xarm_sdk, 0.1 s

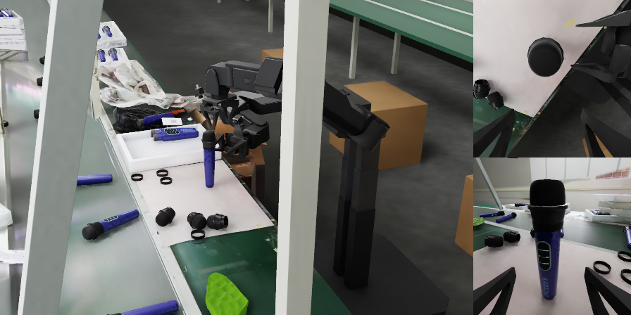R 525 -48 116, 86 52 2, 52 -86 0, 75. L 548 25 249, -1 2 -100, -84 -54 0, 74. Base. Camera 1097 1863 995, -28 -87 -41, -95 31 0
right.set_servo_cartesian([524.7, -48.2, 115.8, -7.4, -89.1, -141.4])
right.set_gripper_position(633)
left.set_servo_cartesian([548.4, 25.0, 248.7, -179.8, 1.4, -57.5])
left.set_gripper_position(632)
base.move(0.0, 0.0, 0.0)

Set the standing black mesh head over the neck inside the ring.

finish()
